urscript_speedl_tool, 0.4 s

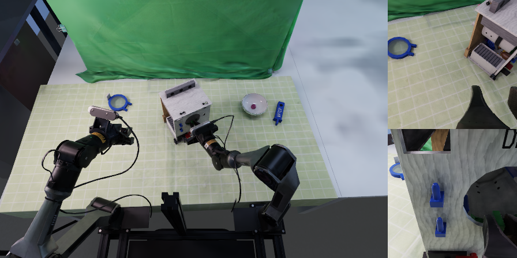R 4 817 482, -47 27 84, 87 0 49, 13. L -229 646 364, 26 68 69, 95 -4 -32, 32. Camera 934, 0 87 49, 100 0 0

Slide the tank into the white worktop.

speedl(in_tool([-0.001, -0.002, 0.000, 0.00, 0.00, 0.00]), a=5) # right
rq_move(225) # right
speedl(in_tool([0.000, 0.000, 0.000, 0.00, 0.00, 0.00]), a=5) # left
rq_move(171) # left
